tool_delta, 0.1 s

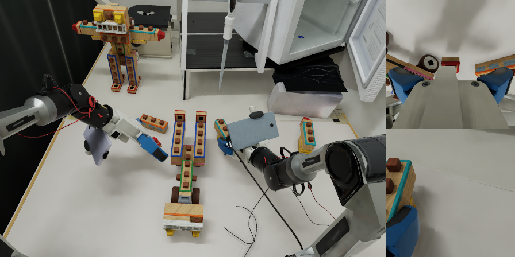R 141 664 546, -32 49 81, 93 0 36, 29. L -90 639 502, 50 84 19, -53 13 84, 29. Camera 705, 4 75 66, 100 -5 0

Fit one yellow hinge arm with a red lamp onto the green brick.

R500500500500500500471 L483496474506493477471
